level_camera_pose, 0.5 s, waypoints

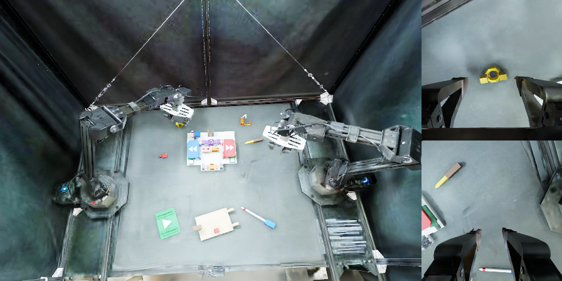R 247 885 379, 1 100 -1, 90 -1 -43, 28. L -172 1004 586, 1 100 1, 93 -1 -37, 61. Camera 1036, -2 90 43, 100 2 0
R562721345501600499590499457028 L457751397501600501593499463061

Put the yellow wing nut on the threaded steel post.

R562721345500600499590499457028 L457754396500600500592500462062
